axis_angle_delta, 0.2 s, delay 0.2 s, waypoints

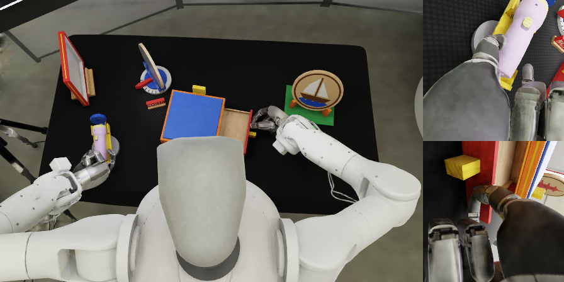R 446 -135 33, -4 76 -65, -75 41 52, 0, tips -35 -92 191, -35 -96 191, -22 -79 98, -2 -81 91, 17 -86 81. L 312 370 90, 90 13 -41, 12 -99 -7, 47, tips -47 70 197, -46 126 198, -24 80 97, -4 80 92, 15 86 82. Camera -12 -11 1218, 31 1 -95, 3 -100 0

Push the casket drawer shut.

right position: 1.3 8.0 0.0; rotation: 0.95 -0.20 0.25 2.1; thumb: 0.0 0.0 0.0; index: 0.0 0.0 0.0; ring: 0.0 0.0 0.0
left position: -5.0 -0.6 0.0; rotation: 0.51 0.83 -0.24 9.9; gripper: 4.9; thumb: 0.0 0.0 0.0; index: 0.0 0.0 0.0
